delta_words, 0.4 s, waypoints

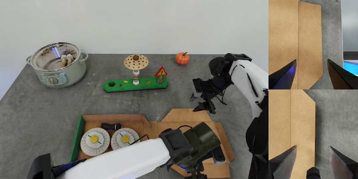R 256 540 374, -33 95 2, 0 -2 100, 48. L 196 534 125, 46 89 -1, 1 -1 -100, 48. Camera 605, 0 76 65, 100 0 0

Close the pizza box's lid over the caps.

R left 7 down 41 near 15 tipnear 2 ccw 1 tipleft 1 open 1 L left 1 down 42 near 2 tipaway 0 open 1
